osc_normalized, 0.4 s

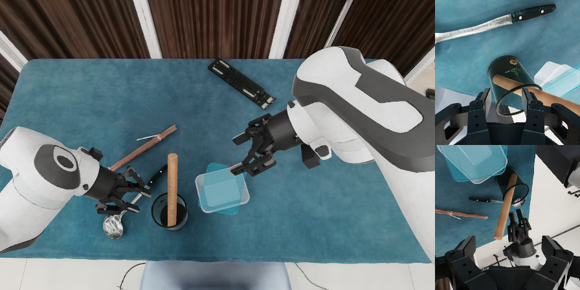R 451 -64 283, -13 76 -64, -92 15 37, 85. L 393 181 125, -15 -56 -81, 69 -65 33, 41. Camera 212 -21 868, 41 -1 -91, -2 -100 0

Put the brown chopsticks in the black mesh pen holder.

[0.000, 0.001, 0.003, 0.000, 0.000, 0.000, -1.00, 0.138, 0.085, 0.022, 0.048, -0.324, -0.313, 0.02]
